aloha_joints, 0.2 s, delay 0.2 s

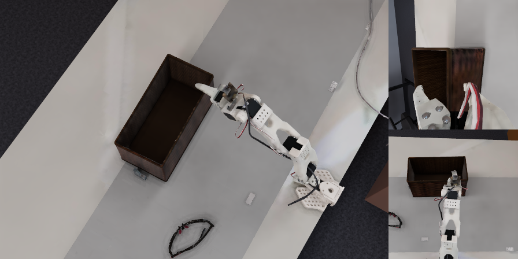R joints 3 22 -51 80 9, 318 -17 164, 63 -5 -78, -78 -7 -62, 59. Camera 107 391 1437, 15 -24 -96, -85 -53 0
[0.061, 0.387, -0.897, 1.395, 0.149, 0.52]

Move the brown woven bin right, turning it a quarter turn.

[0.058, 0.461, -0.830, 1.283, 0.128, 0.36]
